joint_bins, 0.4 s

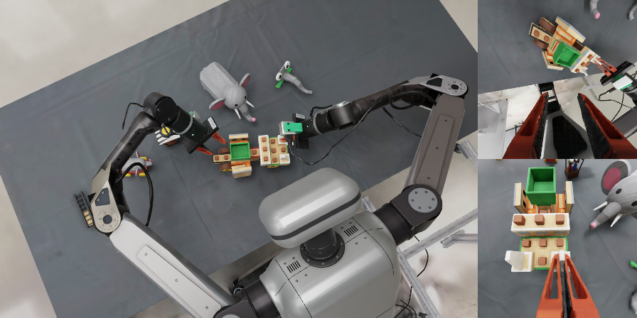R joints 22 121 -40 -35 -49 23, 348 -141 143, 27 59 -76, 90 -43 -1, 5. L joints -46 157 -92 -37 83 -65, 400 75 267, -44 -36 -82, 13 -93 34, 42. Camera 151 139 1281, 18 -10 -98, -49 -87 0

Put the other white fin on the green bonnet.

126 128 127 127 128 128 0 128 128 128 128 128 128 112
